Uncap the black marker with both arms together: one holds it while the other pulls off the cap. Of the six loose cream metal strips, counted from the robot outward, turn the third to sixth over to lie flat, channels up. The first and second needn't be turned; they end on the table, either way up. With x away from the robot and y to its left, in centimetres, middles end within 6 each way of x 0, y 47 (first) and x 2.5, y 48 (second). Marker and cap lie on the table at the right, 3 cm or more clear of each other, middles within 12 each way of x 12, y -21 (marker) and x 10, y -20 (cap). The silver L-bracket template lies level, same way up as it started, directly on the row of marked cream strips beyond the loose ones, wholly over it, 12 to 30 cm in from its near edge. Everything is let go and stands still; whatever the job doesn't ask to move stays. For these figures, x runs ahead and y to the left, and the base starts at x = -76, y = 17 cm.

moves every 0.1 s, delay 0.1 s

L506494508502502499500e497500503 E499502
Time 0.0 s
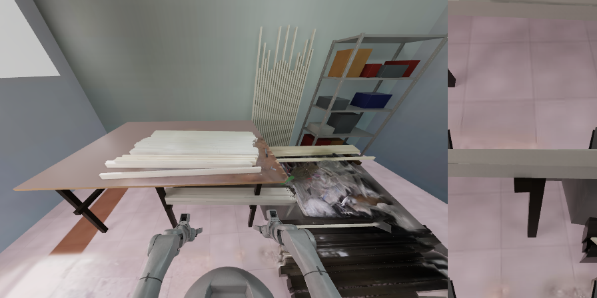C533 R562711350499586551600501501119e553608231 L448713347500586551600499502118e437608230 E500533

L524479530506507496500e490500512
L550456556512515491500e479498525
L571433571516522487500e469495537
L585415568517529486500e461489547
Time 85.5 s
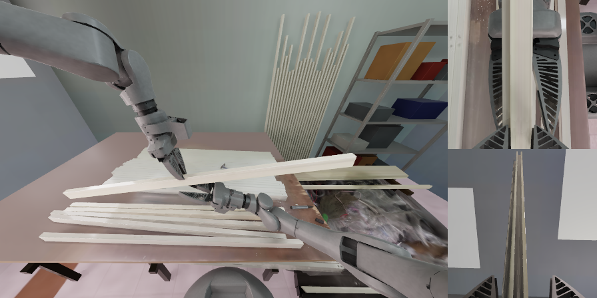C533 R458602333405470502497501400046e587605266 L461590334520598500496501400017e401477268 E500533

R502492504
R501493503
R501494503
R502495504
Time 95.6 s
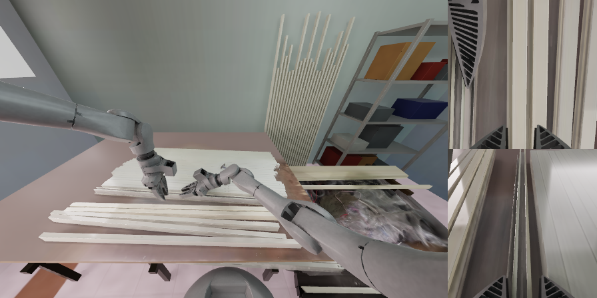C533 R438653366413550506506500600027e550597286 L427636346501600500498500400022e399496287 E500533

R509490499 L497506502e495509501
R506495499 L498504502e495509500
R508497497502500500505 L499503500
R511496494504500500505 L498503501
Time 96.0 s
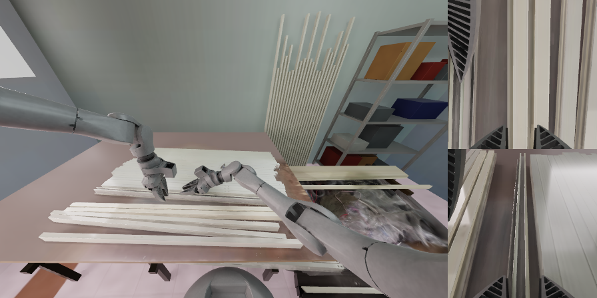C533 R441649366413549506506498600029e555599284 L427639346502600500498500400022e398498287 E500533

R514498494505501499500 L498503502
R515499495506501499500 L498502503
R515498495506500499500e522508489 L498502504
R516498495506500499500e522506490 L498503504
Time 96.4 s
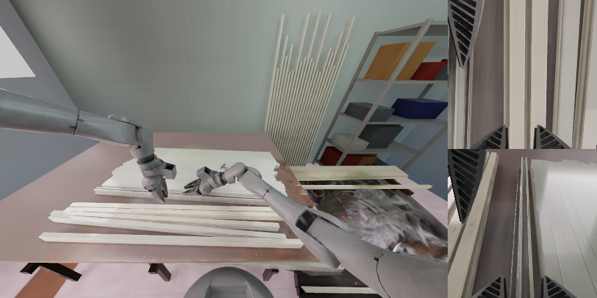C533 R445647364414549511506490599030e561602280 L426640345501600500498500400022e398498287 E500533

R512498495504500499500 L499502504
R511499494504500499506 L501502503
R513498495505501499506 L502502504
R515497495506501499500 L503502503
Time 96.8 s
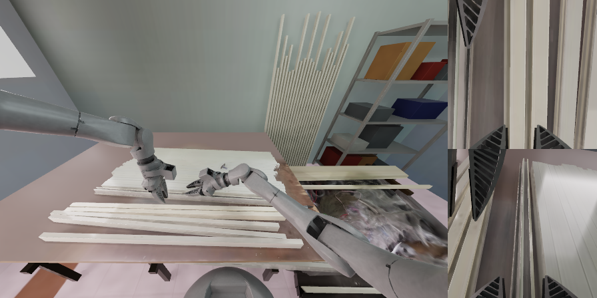C533 R450644362414549515506481598035e568605276 L426641346501600500498500400022e398499288 E500533

R515498495506500499500 L504501503
R515498495506500499500 L504501502
R515496495507501499500 L504502501
R511498496505501499500 L503502501
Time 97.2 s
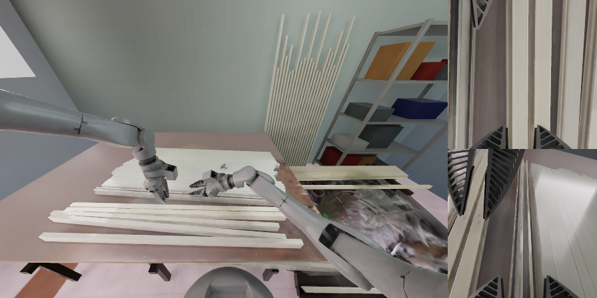C533 R455641360414548519506473596035e574606272 L428642346501600500497500400022e399499289 E500533

R510499495504500499505 L504501501
R512497496506500499505 L504501501
R514496495507500499500 L504502501
R514496494507500499500 L505503501
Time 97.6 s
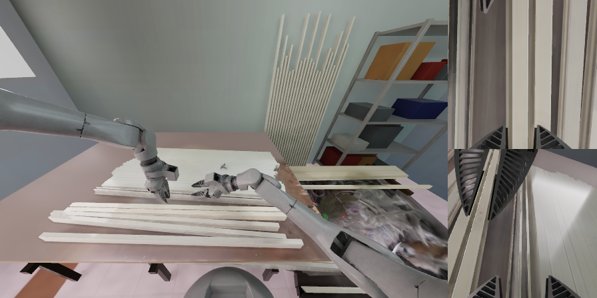C533 R459639358415547523506465593039e580607267 L429643346501600500497500400022e399500290 E500533

R514496495507500499500 L505503501
R512497495506500499500 L504502500
R512497495506500499505 L504502501
R512496494508500499505 L505502501
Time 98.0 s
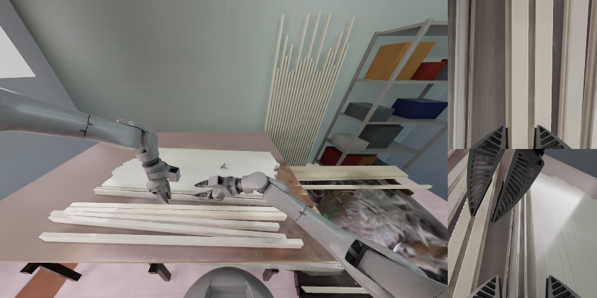C533 R463636356415545527505457590041e585607263 L430644346501600500497500400022e400500291 E500533

R512496493508500499500 L505503501
R512497492507500499500 L505503501
R511497494507500499500 L505502501
R508499496505500500500 L504501501
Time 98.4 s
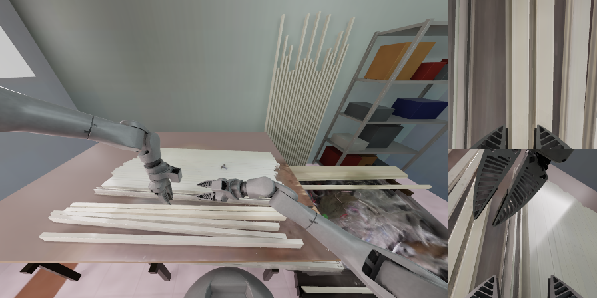C533 R467634353415542532505447584042e590607257 L432645346501600500497500400022e401501292 E500533

R507499496505500500500 L504502501
R507498495506500499500 L504502501
R507497494506500499500 L504502500
R507497495505500499500 L504502501
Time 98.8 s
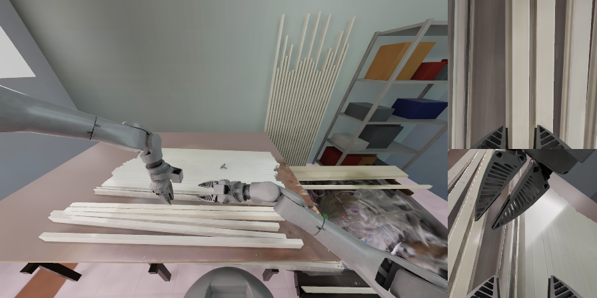C533 R469632352415540535505440580042e594606254 L433646346501600500497500400022e401501293 E500533

R506498496505500499500 L504501501
R505499497505500499500 L503501501
R505499496504500499500 L503501501
R505499497503500500500 L503501501
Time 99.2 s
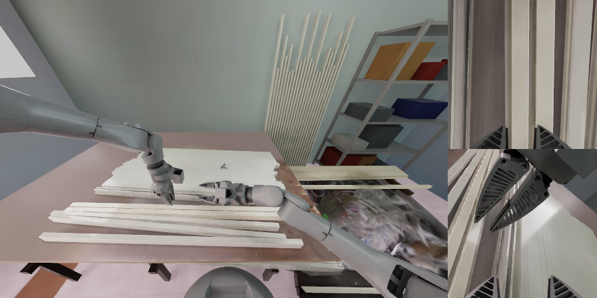C533 R470630350415538537504435576042e596605251 L433647346501600500497500400022e402502293 E500533

R504500498504500500500 L504501501
R503500498504500499500 L504501501
R502500496503500499500 L503501501
R502500497503500500500 L503500501
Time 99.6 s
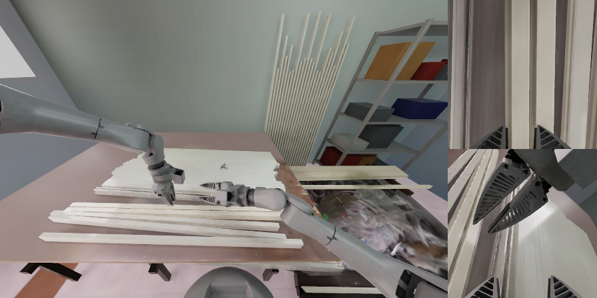C533 R471629349415536539504432573042e598605249 L434647346501600500497500400022e402502294 E500533

R502500497503500500500 L503500501
R503501498503500499500 L503500501
R503500498 L503501501
R502500498502500499500 L503501501
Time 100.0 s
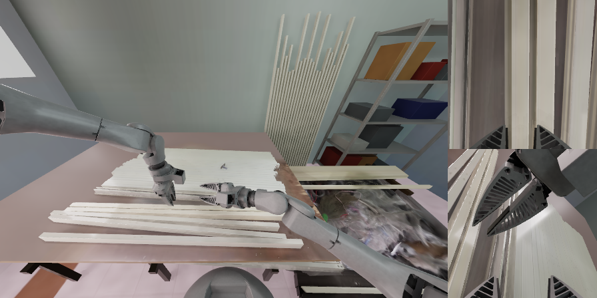C533 R471629348416535540504429571042e599605247 L435648346501600500497500400022e402502294 E500533

R502500499503501500500 L502500501
R502501498 L502500501
R502502497502500499500 L502500502
R502500498 L503500501
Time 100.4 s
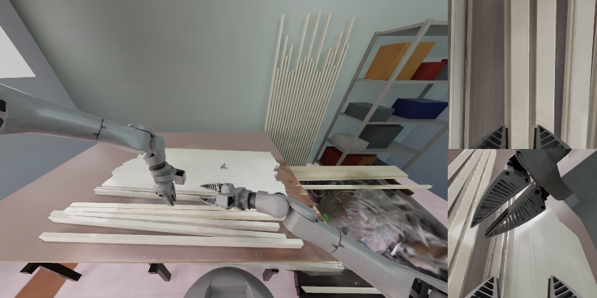C533 R472628348416534542504427568042e600604246 L435648346501600500497500400022e403503295 E500533

R502500498502500500500 L502500501
R502501499503500500500 L501501501
R502501498 L502501501
R503502498502500499500
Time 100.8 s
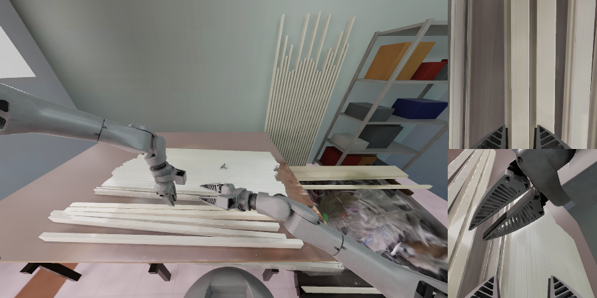C533 R472627347416533543505425566042e600604245 L436648346501600500497500400022e403503295 E500533

R502502499
R501502500
hold
hold
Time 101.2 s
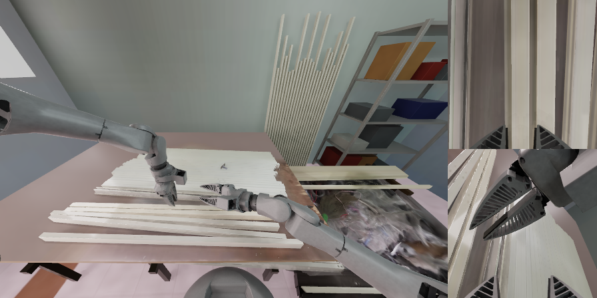C533 R472627347416533543504424565042e601604244 L436648346501600500497500400022e403503295 E500533

hold
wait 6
R502496495505500500500 L500505500500500501500
R504493490510500499500 L500511500
R504493486512499499500 L499514499
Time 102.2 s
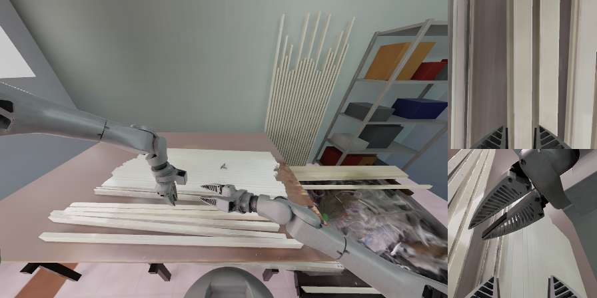C533 R474626345416529547504418557042e602603242 L436651347500600501497501400022e404504297 E500533

R502496490507499499500 L499509499499500501500
R501496489507499499500 L501506499
R502492488510500499500 L501505499
R502493484511500499500 L500506499
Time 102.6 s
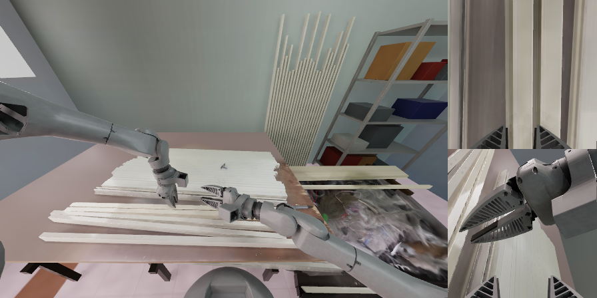C533 R475623342417523550502411545042e606601237 L436654347499600500497500400022e405506298 E500533

R500496488507499499500 L500504500
R500497488508499499500 L500504500
R501493488511499499500 L501504500
R501493484511499499500 L501504499
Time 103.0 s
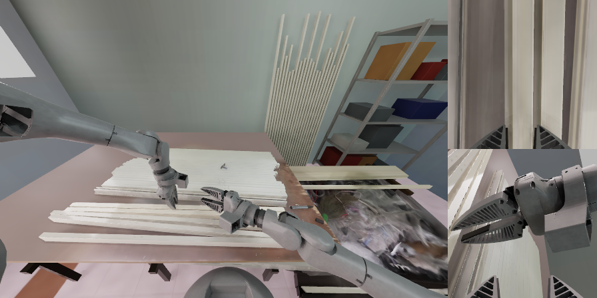C533 R475621338417518552501406534042e608599233 L435655347499600500498500400022e405506299 E500533

R501496489507500499500 L502503499
R500497488508500499500 L502503500
R501494488512500498500 L502504500
R502494487511499498500 L501504499
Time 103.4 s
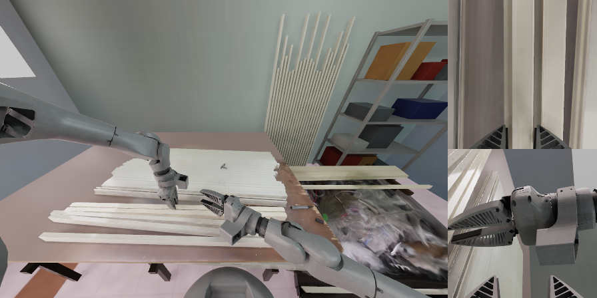C533 R476618334417512554499402519042e610597229 L435657347499600500498500400022e406507299 E500533

R502493488512499498500 L502502499500500499477
R502493487515499497500 L502501500500500499477
R502496490511500498500 L502501500500500499483
R502497492512500498500 L502495499500500499483
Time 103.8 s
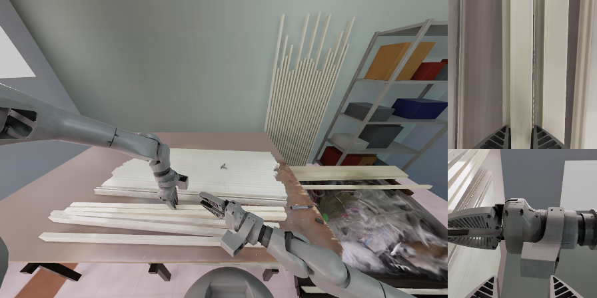C533 R476615329416504555496400500042e611596226 L435657347499600500498500400017e405507299 E500533

R502494491517499497500 L502489498500500499483
R502496494516499497500 L501485498
R502498497513500497500 L500484499
R502497499512500498500 L499485499
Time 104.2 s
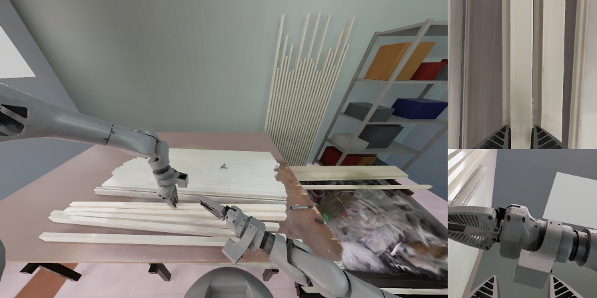C533 R477613326415494553491404475042e611595225 L436651347500600501498501400017e404505297 E500533

R501496500510500498500 L499485499
R500497502508500498500 L500485498
R500495502508500499500 L500484498
R500496502509499499500 L500484498
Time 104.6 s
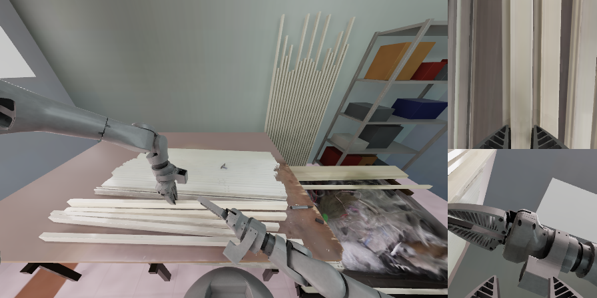C533 R477612325414490551489408463042e610596225 L437646347500600500498500400017e404501295 E500533

R500496503508499499500 L500486499
R500496504507500499500 L501487499500500499490
R500496502508500499500 L503486498
R500496502508500498500 L505485498499501499490
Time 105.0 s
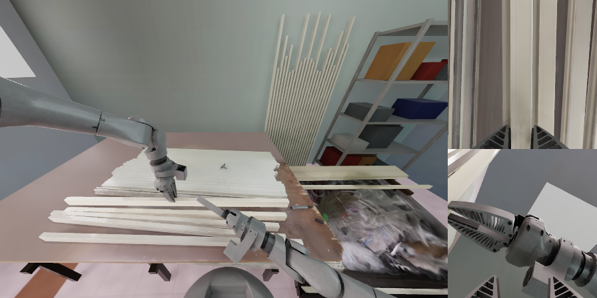C533 R477611325414486549488412455042e609597226 L437641347501600501498501400017e403499293 E500533

R500496503508500498500 L506485498499501498490
R499495502508499499500 L506486500
R499496503508499499500 L507486499
R499495503508500499500 L507486498500500498490
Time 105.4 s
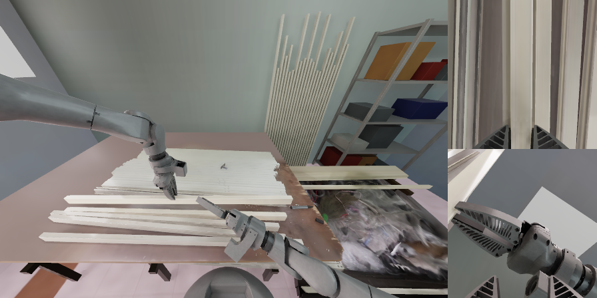C533 R476611325413484546487418445042e608598227 L439636346503600500497500400017e403496291 E500533

R499495503508500499500 L506485499
R498495502509499499500 L506485500500500498490
R499496503508499499500 L505486500
R499495503507499499500 L506485500501501498490
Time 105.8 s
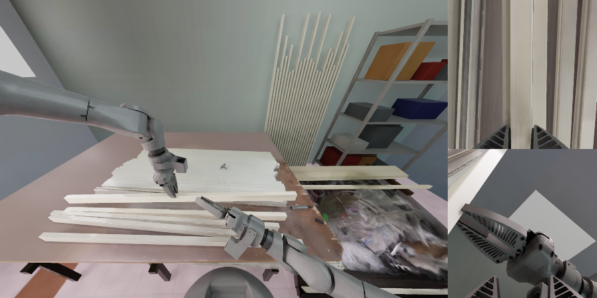C533 R475610325411480542486425435042e606600229 L441630346505600500498500400017e402494288 E500533

R498495502508499499500 L508485499
R497495502509499499500 L507485498500501498490
R498495503509500499500 L507484498
R498495503508500499500 L507486500500500498490
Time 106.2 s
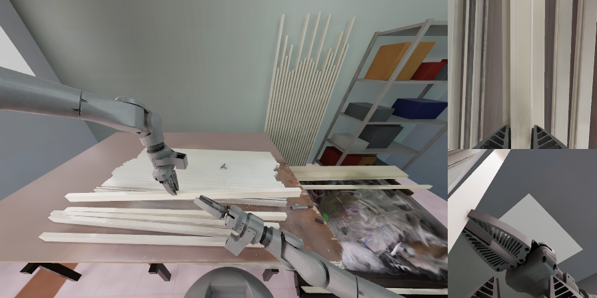C533 R474609325410477538486434426042e605601231 L444625346507600500497500400017e401492286 E500533

R498496502507499499500 L506486500
R497495502508499499500 L506485499500501498490
R497495502509499499500 L507484499
R497495502509499499500 L507484499500501498490
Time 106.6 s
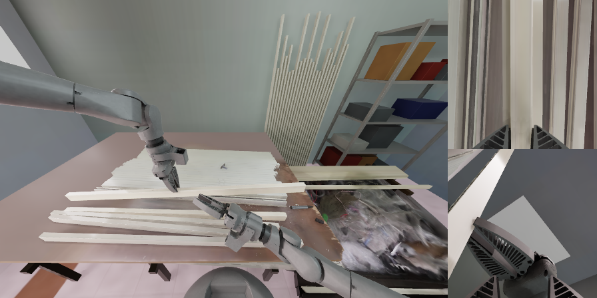C533 R473608325409475534486441420042e603602233 L446620346509600500497500400017e401490284 E500533

R498495503508499500500 L506486499
R497495502508499500500 L507486499501500498490
R496496502508499499500 L507485499
R497495502508499499500 L506484499500500498490
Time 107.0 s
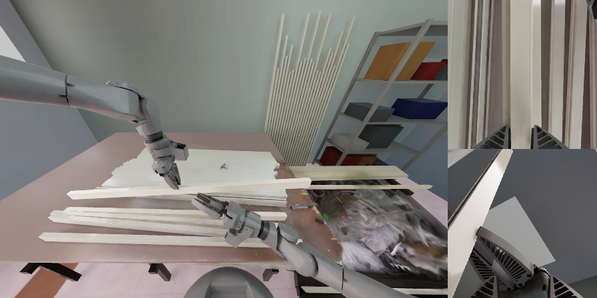C533 R472608325408473530487451414042e601604236 L448615345511599500497501400017e400489282 E500533

R497495502509499499500 L506485499
R497495502508499499500 L506486500500501498490
R496495503508499500500 L505486500
R496496502508498500500 L506485500500501498490
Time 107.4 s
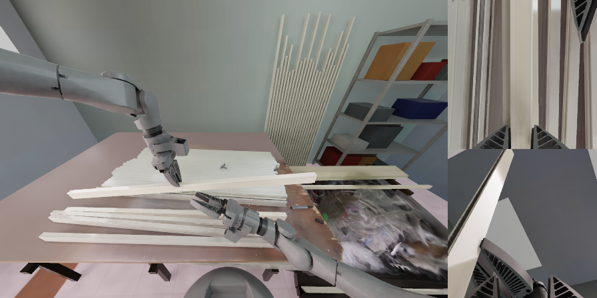C533 R471607324407472525488461409042e599605239 L450610345513599500496500400017e400487280 E500533

R496495502509498500500 L507484500
R496495502509499499500 L507484500501500498490
R496495502508499499500 L505486500
R496495502508499500500 L505486498500500498490
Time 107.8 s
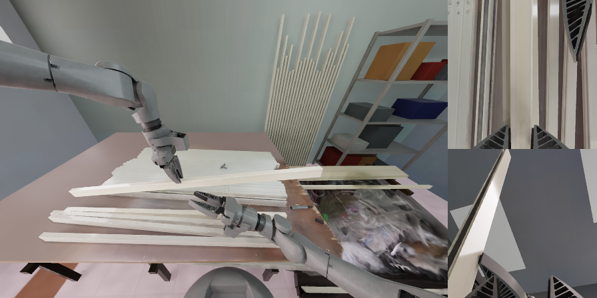C533 R469607324406471518490473404042e596607242 L453604345516599500496501400017e400485278 E500533

R495496502508499500500 L506485498
R495496502509498500500 L507485499500501498490e504490494
R495495501509498500500 L506485499
R496495502508499500500 L505485500
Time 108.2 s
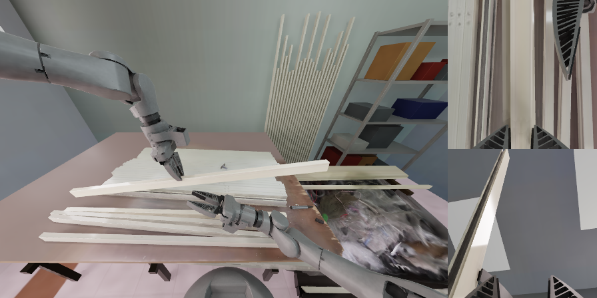C533 R467606324406470513492483402042e593608246 L455600344518598500496500400017e400483276 E500533

R495496501508499500500 L506486497501500499490
R495496501509498500500 L506487494
R495495502509498500500e497499519 L506487492500500498490
R494495503509499500500e498498519 L506487493
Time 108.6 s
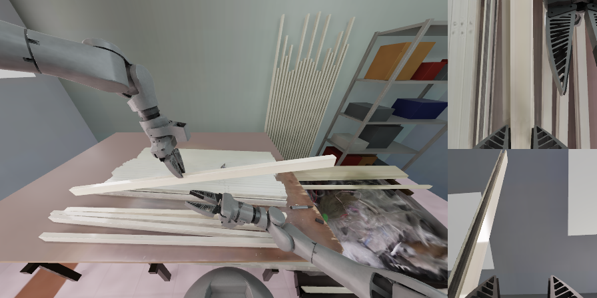C533 R465607323405469507495493400042e590608250 L457595342519598500496501400017e401481273 E500533

R497495506508500500500 L506489494e505490492
R496495510505500500500 L505491491e505489492
R494495511 L505492491
R493495512 L505494489
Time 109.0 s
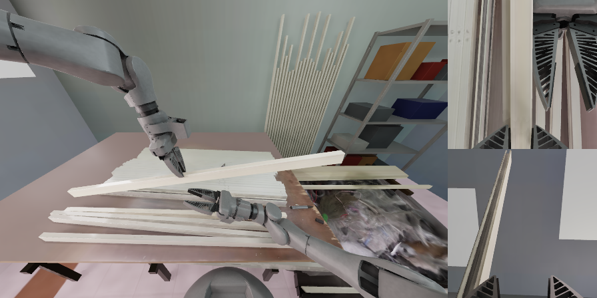C533 R463606327405469505495500400042e588608256 L460591338520598500496501400017e401478270 E500533

R493497511e498497516 L503496490
R494497511e500496517 L503496491
R498493516 L503496492
R498492513 L502497495
